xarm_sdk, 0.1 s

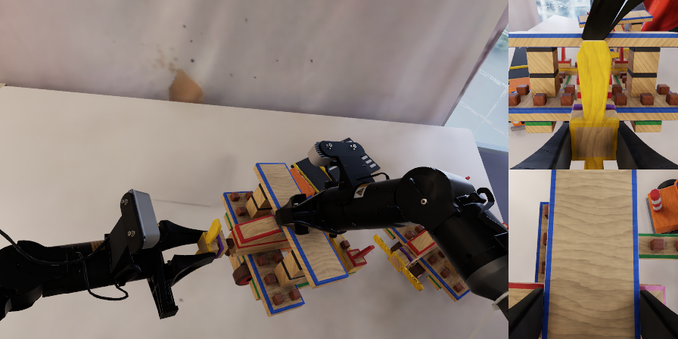R 280 -71 265, 27 58 -77, 45 -78 -43, 63. L 203 68 267, 46 -78 -43, -87 -49 -3, 31. Camera 2 -36 733, 60 8 -79, 13 -99 0
right.set_servo_cartesian([280.0, -71.4, 264.6, -151.1, -28.2, 15.4])
right.set_gripper_position(538)
left.set_servo_cartesian([203.0, 68.2, 266.9, -176.5, -64.5, -63.6])
left.set_gripper_position(263)

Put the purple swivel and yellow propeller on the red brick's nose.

right.set_servo_cartesian([280.0, -71.2, 264.8, -150.9, -28.2, 15.3])
right.set_gripper_position(192)
left.set_servo_cartesian([202.7, 67.2, 263.2, -177.3, -64.3, -62.8])
left.set_gripper_position(0)
